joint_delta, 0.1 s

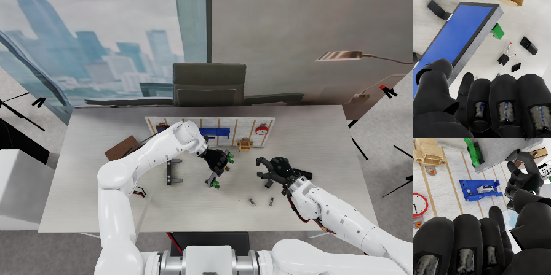R joints -52 7 10 -124 -8 -12 -35, 358 -206 279, 5 85 -52, -99 -2 -14, 22, tips -17 -132 192, -8 -160 191, -19 -118 105, -9 -115 98, 5 -116 88. L joints 15 -70 6 -66 120 -34 68, 421 -48 164, 17 -7 -98, -51 -86 -3, 22, tips -17 141 198, -11 164 191, -13 122 113, 1 121 103, 13 122 90. Camera 22 -5 1233, 45 1 -89, -2 -100 -2

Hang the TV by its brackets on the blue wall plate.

R500500500500500500500502t501499500i500501499 L508494504510502507499502t501500500i500499500r500500500l500500500
